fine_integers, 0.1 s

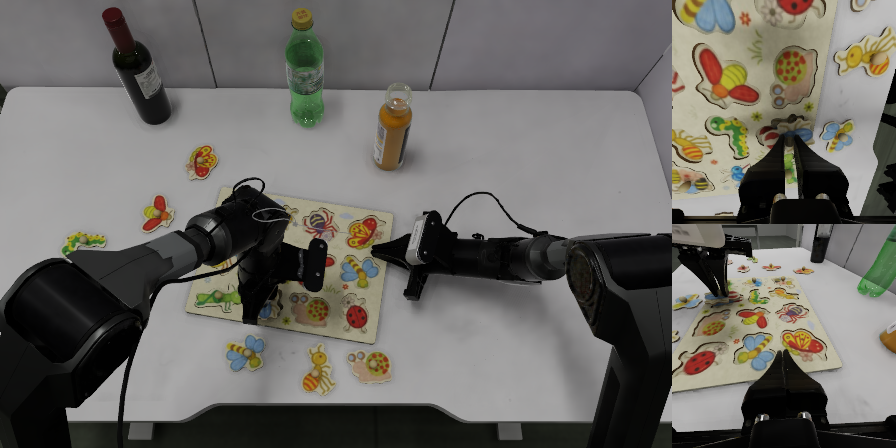R 361 -77 17, 23 85 -46, 96 -27 0, 0. L 280 106 29, -12 7 -99, -99 10 12, 11. Camera 9 -3 847, 44 0 -90, 1 -100 1
36072,-7743,1724,-17947,-13646,-10828,0,27967,10605,2940,20708,-23041,-2055,1121

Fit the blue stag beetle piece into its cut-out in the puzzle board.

35929,-8151,1033,-18221,-13710,-10611,0,28275,10473,3434,20758,-23131,-1875,0
